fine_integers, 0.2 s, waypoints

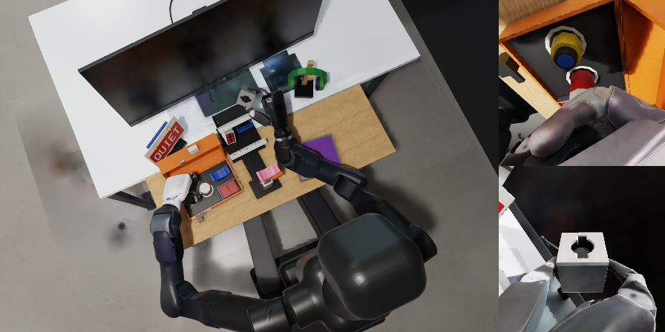R 590 -24 257, 82 56 -4, 43 -59 68, 45, tips 17 87 173, 17 147 187, 0 92 117, -19 97 120, -36 104 117. L 428 237 103, -14 -48 -87, 96 -28 0, 42, tips -4 89 165, -3 149 176, 10 97 113, 24 100 112, 41 104 109. Camera 177 167 1456, 18 -8 -98, -44 -90 0
58967,-2445,25681,17029,13714,21041,4518,1655,8680,17260,1705,14672,18710,-6,9247,11702,-1854,9743,11985,-3590,10354,11691,42788,23669,10302,22161,16555,-5934,4171,-401,8914,16485,-311,14863,17647,965,9703,11268,2437,10014,11219,4120,10384,10874

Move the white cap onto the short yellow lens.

58968,-2451,25658,17044,13708,21044,0,1657,8636,17271,1704,14653,18708,-4,9249,11691,-1854,9743,11985,-3590,10354,11691,42671,23337,9809,22137,16564,-5960,5259,-415,8839,16503,-323,14957,17656,965,9704,11266,2436,10015,11217,4117,10386,10863
